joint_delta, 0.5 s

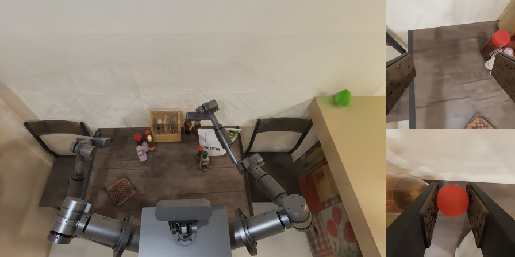R joints 163 -105 -80 -41 -1 80 22, 708 -84 158, 44 3 -90, 5 -100 0, 25. L joints 68 96 -100 -118 -13 98 -10, 510 463 253, 60 -8 -80, -13 -99 1, 78. Camera -159 -11 1397, 54 -3 -84, -3 -100 1

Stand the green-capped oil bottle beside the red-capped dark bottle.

R500500500500501499499516 L500501502501501497501499
